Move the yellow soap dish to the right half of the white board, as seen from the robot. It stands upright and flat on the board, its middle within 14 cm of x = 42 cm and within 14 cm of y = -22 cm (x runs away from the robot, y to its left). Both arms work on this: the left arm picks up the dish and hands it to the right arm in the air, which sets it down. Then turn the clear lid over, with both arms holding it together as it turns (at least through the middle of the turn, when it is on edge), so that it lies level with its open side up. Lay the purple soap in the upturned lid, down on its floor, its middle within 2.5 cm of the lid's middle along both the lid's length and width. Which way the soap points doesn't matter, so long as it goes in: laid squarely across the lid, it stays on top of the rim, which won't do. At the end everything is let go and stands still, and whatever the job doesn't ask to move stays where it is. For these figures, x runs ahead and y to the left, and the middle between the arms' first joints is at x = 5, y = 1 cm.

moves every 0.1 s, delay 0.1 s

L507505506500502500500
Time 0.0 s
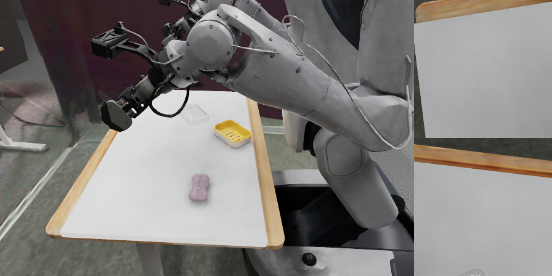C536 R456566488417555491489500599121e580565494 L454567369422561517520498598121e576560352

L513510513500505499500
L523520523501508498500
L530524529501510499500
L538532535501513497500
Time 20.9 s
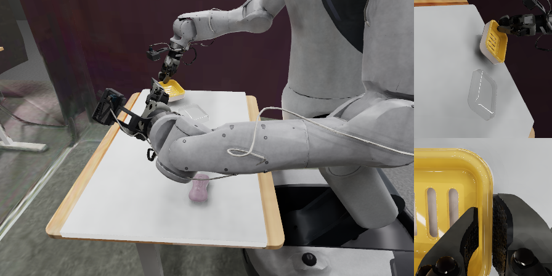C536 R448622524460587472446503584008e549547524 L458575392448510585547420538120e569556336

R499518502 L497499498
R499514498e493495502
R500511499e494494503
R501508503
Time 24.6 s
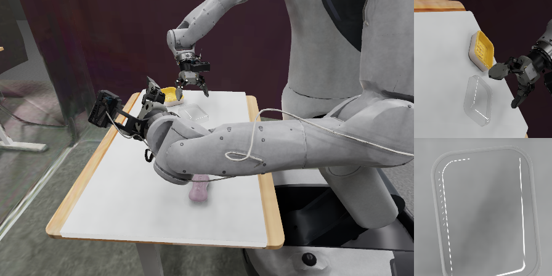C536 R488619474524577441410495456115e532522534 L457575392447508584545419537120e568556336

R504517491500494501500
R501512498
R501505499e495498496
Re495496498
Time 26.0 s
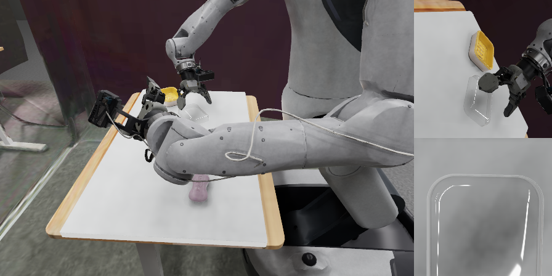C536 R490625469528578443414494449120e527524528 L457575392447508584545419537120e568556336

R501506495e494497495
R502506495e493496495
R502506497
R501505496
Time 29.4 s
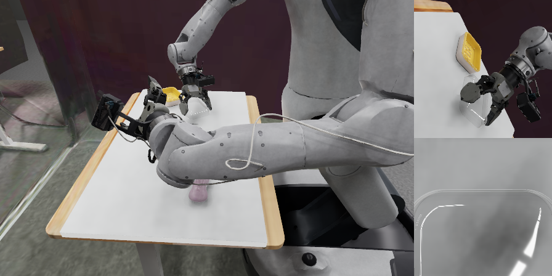C536 R491626464526576441411496455103e525523527 L458574393448502585543414528120e569557338

R478457479494523493490 L509502512514501495500
R480463480493524492490e507488513 L510503512515501495500
R482468481493523492490e505487511 L509503512515501495500
R482472483495522493490 L509503512515501494500
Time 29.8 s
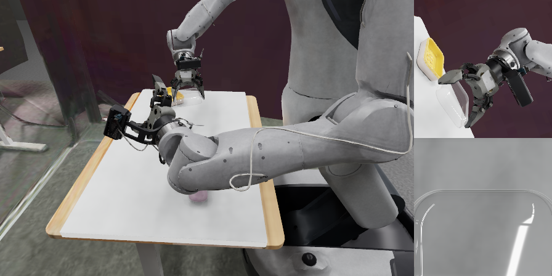C536 R482609455512568428401505487103e529518533 L461575398449487585538408509120e569558342

R482472482495523493490 L509502512515501494500
R483473482494524492490 L509503512515501495500
R483474482494523492490 L508503512515502495500
R484475482494523492490 L507502512515502494500
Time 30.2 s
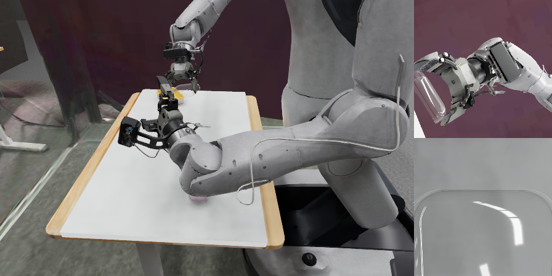C536 R474599448493562422404517522103e532515537 L465575402448472581531406487120e570560347

R484475481494523492490 L507500512515501495500e500504523
R485476481494523492490 L508500513515501495500e500504526
R486476481494523492490 L506499512516500495500
R486476480494522492490 L506499512516501495500
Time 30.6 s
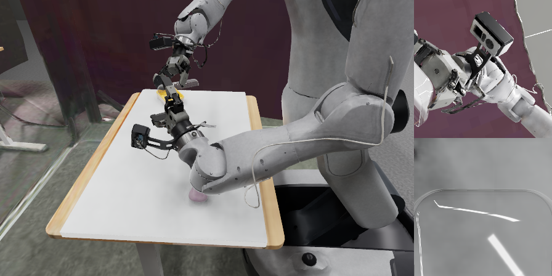C536 R467590441472558424421531553103e534515539 L468575407447458574523409466120e569561356

R486476480493522492490e502510497 L506499513515501495500
R486475478493522492490e499513494 L505498514515501495500
R486475476493523492490 L505497515515501495500
R484473474493523493490 L504495517515502495500
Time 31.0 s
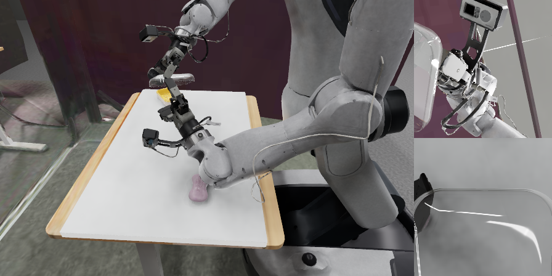C536 R459581435453558433450545574103e533518537 L471575412444447564517418446120e569561363

R485472472493522493490 L504493518515502495500
R486474474493519494490 L501489520514501496500
R487476475494516494490 L499487521512501496500
R490482481496512495490 L496485518507501498500
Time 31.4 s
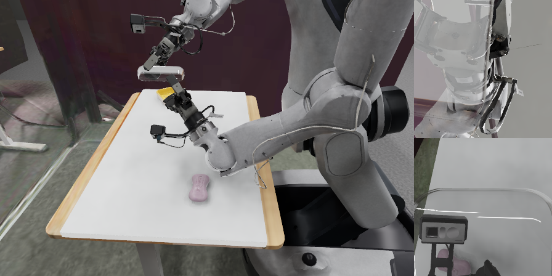C536 R453572427439559447481554582103e528524530 L472572419441438553510430430120e568561370

R491484484496509498490e492513482 L493484513503500500500e499500499
R495492492498505499490 L494487510e498501495
R499497496 L496489509
L497492506
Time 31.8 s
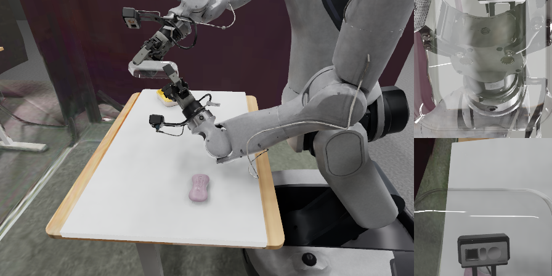C536 R450568422436559451492558581103e525527524 L469566424441437550509433426120e568561372

L497493504
L497494504
L498495503
Re497494501 L499497502500500500460
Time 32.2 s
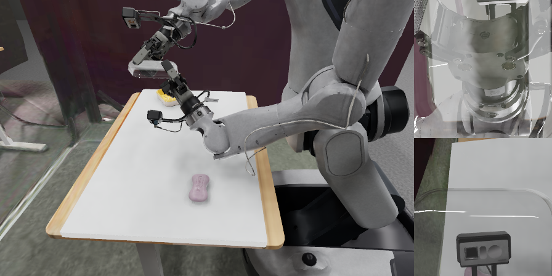C536 R450568422436559451492558581103e525527524 L468564426441437550510433426120e568561372

Re497494501 L499498501500500500460
R499499501 L500499501501501500468
L501499501500501500469
L500499501500500500469
